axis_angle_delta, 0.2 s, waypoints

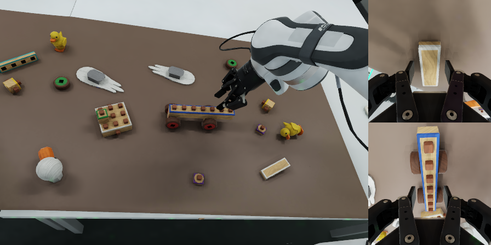R 468 -210 123, -4 43 -90, -100 -2 4, 47. L 276 496 27, -29 -42 -86, 82 -57 0, 54. Camera 8 11 714, 52 -15 -84, -2 -99 16

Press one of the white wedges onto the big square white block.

right position: 0.0 0.0 0.0
left position: 0.0 -0.1 -0.5; rotation: 0.66 -0.75 0.02 0.6; gripper: 1.3
